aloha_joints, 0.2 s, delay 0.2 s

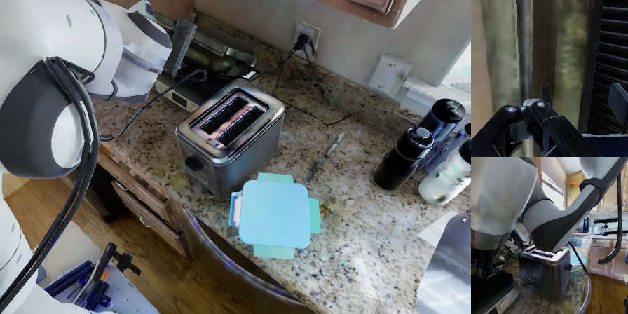R joints 10 18 16 -111 -70 159 -8, 670 317 212, 71 3 -71, -71 -1 -71, 54. Camera 159 -279 790, 44 36 -82, 63 -78 0
[0.179, 0.310, 0.284, -1.939, -1.216, 2.781, -0.142, 0.62]

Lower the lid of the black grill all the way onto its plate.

[0.214, 0.311, 0.246, -1.992, -1.356, 2.812, 0.018, 0.62]
